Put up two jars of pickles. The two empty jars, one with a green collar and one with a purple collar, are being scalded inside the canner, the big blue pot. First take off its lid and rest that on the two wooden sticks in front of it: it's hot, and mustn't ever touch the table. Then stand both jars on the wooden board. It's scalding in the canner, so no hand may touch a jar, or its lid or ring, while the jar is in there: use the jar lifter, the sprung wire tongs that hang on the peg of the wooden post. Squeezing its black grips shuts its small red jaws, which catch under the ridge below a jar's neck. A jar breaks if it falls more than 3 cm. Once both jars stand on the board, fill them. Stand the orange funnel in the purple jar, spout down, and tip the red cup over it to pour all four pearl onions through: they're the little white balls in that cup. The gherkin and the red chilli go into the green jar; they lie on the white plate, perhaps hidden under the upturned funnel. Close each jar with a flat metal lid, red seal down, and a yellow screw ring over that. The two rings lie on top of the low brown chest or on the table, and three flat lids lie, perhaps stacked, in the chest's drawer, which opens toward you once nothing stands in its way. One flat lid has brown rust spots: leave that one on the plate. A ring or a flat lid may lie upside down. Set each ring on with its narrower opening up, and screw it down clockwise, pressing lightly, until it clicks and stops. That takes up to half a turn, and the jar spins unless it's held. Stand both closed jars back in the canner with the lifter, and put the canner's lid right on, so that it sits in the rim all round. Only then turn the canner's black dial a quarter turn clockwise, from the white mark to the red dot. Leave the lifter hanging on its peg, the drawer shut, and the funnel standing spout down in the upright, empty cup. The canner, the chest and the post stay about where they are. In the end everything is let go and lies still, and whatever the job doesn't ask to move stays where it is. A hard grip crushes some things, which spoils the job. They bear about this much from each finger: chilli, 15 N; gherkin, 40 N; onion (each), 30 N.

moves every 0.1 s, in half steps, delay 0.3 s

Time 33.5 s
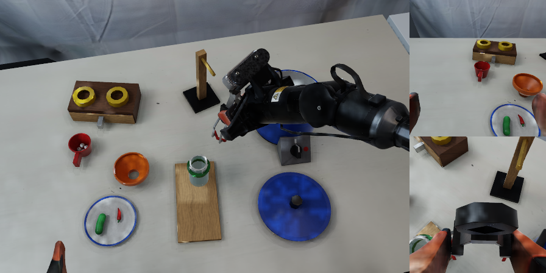C559 R511641348450572548571503570047 L425640283490528595599498511100

R570498563498524500500
R570500561497522497500
R570500561497522497500
R569500559497522497500
R562502553498520500500
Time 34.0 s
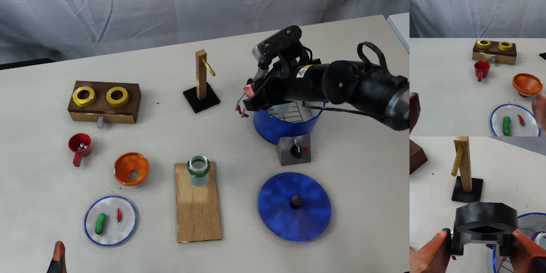C559 R524639360458571557582503557047 L425640283490528595599498511100

R550502542498516500500
R542508534498514500500
R535512528498510498500
R530514523498510498500
R526510522498508498500
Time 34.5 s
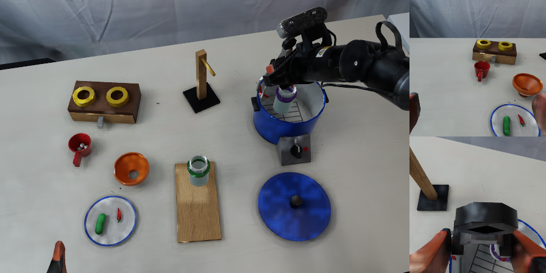C559 R535639371466571562589503546047 L425640283490528595599498511100

R524506522500508498500
R522504521502508500500
R522506519502506500500
R520506521502506500500
R518504519500506498500
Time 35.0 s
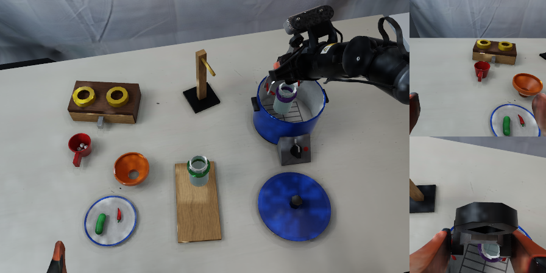C559 R539641374469572562591503541047 L425640283490528595599498511100

R513502515
R510498510
R510500509
R509500506
R509500506
